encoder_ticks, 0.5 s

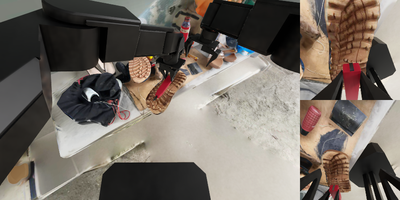R joints -74 16 90 -43 -109 -60 69, 688 -194 127, -13 10 -99, -59 -81 -1, 100. L joints 75 3 -108 51 105 18 -69, 604 -63 96, -16 -5 -99, -55 -82 13, 27. Torso joints 140. Base. Camera 220 23 558, 51 0 -86, 0 -100 0
1206,2232,3069,1557,803,1362,2837,100,2902,2087,818,2632,3246,2258,1259,27,140,0,0,2048

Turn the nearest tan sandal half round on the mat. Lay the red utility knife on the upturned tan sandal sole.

1206,2233,3069,1556,803,1362,2837,100,2877,2107,812,2584,3240,2236,1268,15,140,0,0,2048
